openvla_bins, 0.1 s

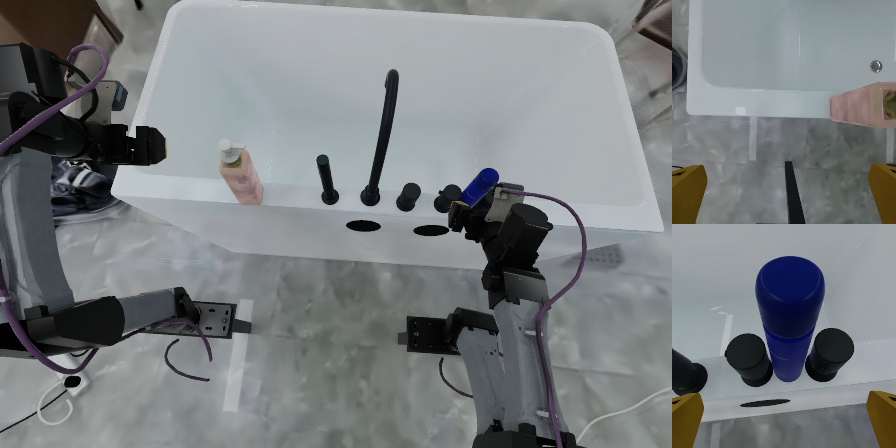R 323 -32 744, 12 -56 82, 99 16 -4, 93. L -371 -138 608, 2 -12 99, 100 3 -2, 93. Camera 837, 1 -33 -94

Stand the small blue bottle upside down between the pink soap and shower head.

128 129 130 130 128 129 255 128 128 128 128 128 128 255
